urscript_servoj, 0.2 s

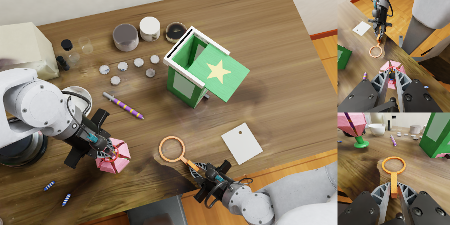R joints -44 -23 -49 -118 43 -28 -49, 183 -157 32, 67 40 -63, 51 -86 0, 13. L joints -24 -53 47 -110 -43 -3 -50, 268 60 194, -33 -34 -88, -72 69 1, 13. Camera 142 -34 870, 26 -11 -96, -27 -96 4
servoj([-0.7708, -0.4003, -0.8467, -2.0612, 0.7561, -0.4849, -0.8532]) # right
rq_move(216) # right
servoj([-0.4107, -0.9311, 0.8276, -1.9173, -0.7468, -0.0581, -0.8752]) # left
rq_move(216) # left

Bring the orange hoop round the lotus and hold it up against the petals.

servoj([-0.7253, -0.4176, -0.8358, -2.0855, 0.7662, -0.4034, -0.7916]) # right
rq_move(255) # right
rq_move(255) # left
